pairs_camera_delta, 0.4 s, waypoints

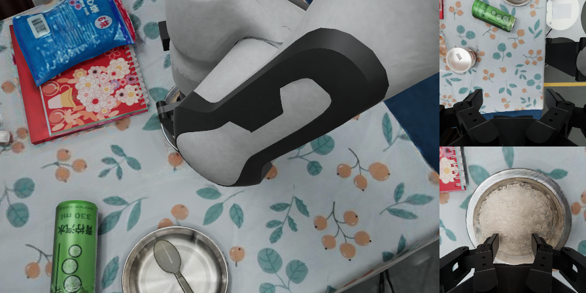R -12 -25 806, -2 40 92, 97 -22 11, 45. L -305 148 461, 0 42 91, 44 82 -37, 85. Camera 782, 1 -38 -92

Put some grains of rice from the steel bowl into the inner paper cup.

R: position x=+2 y=-1 z=+4 rotation rx=+0.5 ry=+0.0 rz=-0.8 grip=+1
